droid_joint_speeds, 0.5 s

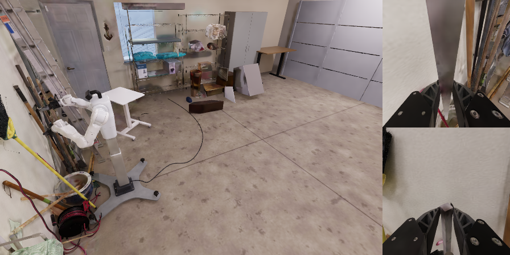R joints -75 -44 88 -134 80 40 -38, 508 -198 1159, 96 24 -12, 22 -96 -16, 23. L joints 54 -88 -41 -87 -21 53 7, 544 -160 911, 68 -50 -54, -68 -71 -20, 18. Camera -158 1796 1974, -34 -77 -54, -92 40 0

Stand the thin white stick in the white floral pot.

[0.26, -0.04, -0.27, 0.05, 0.06, -0.01, -0.15, 1.00, 0.01, 0.13, -0.06, -0.12, -0.09, 0.04, 0.02, 1.00]
